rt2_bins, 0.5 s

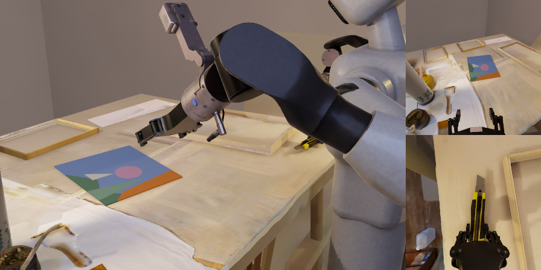R 257 -329 26, 4 33 -94, 100 -9 1, 35. L 257 433 256, 76 -29 -59, -37 -93 -1, 71. Camera -213 993 512, 54 -78 -33, -82 -57 0

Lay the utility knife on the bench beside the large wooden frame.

0 128 128 122 128 129 128 59 128 128 128 128 128 128 0
